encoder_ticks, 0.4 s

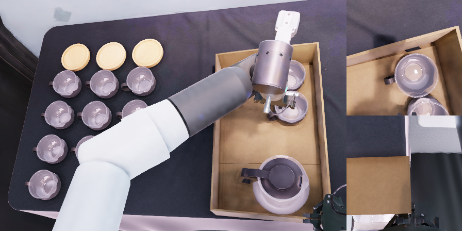R joints 47 70 -83 -119 -147 -16 -32, 247 -72 83, -1 71 -71, -100 -1 0, 3. L joints -71 2 86 -53 -135 44 63, 511 4 51, 17 -3 -98, -16 -99 0, 19. Camera 160 -1 875, 34 28 -90, 13 -96 -25
2577,2841,1102,689,371,1864,1685,3,1238,2072,3032,1450,507,2554,2766,19

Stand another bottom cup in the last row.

2577,2841,1102,689,371,1864,1685,0,1239,2068,3032,1454,510,2554,2765,0
